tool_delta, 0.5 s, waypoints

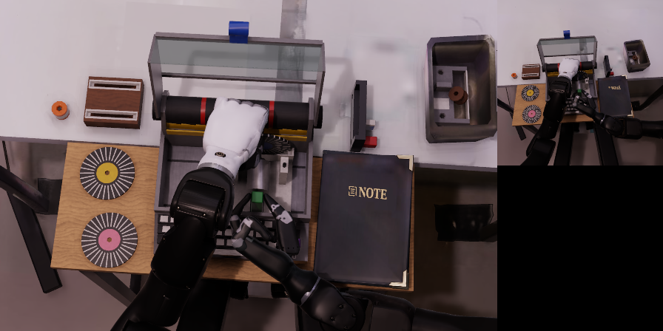R 13 1159 294, -5 25 97, -100 -9 -2, 18, tips -28 94 160, -33 136 174, -34 100 113, -51 109 108, -69 116 101. L 19 1154 391, 28 95 9, 23 -16 96, 4, tips -11 118 148, -9 153 144, 8 124 97, 22 122 94, 44 125 93. Camera 1267, 0 96 28, 100 0 0

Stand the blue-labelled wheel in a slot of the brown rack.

R500499500500500500482i500500500m500500500 L485510443498500500496t500500500i500500500
